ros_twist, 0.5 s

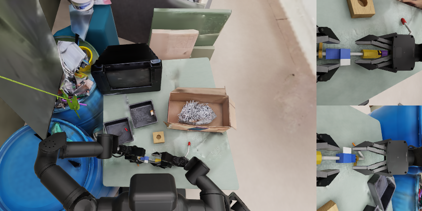R 253 2 35, 14 84 -53, 99 -17 -1, 40. L 261 71 41, -9 -57 -82, -99 16 0, 42. Camera 76 -7 1314, 38 -1 -92, 2 -100 2

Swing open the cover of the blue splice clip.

right_twist: {linear: {x: 0.006, y: 0.026, z: -0.018}, angular: {x: 0.00, y: 0.00, z: 0.00}}
right_gripper: {position: 0.040}
left_twist: {linear: {x: 0.000, y: -0.001, z: -0.026}, angular: {x: 0.00, y: 0.00, z: 0.00}}
left_gripper: {position: 0.042}
